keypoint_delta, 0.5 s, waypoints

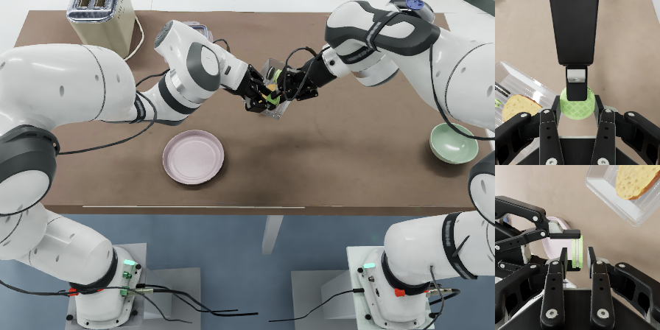R 89 746 580, -70 71 -5, 71 71 4, 28. L 67 759 578, 70 71 4, 6 0 -100, 43. Camera 911, 1 89 45, 100 -1 0

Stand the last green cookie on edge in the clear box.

R498501500511510501490490501 L501500500500500496499500505
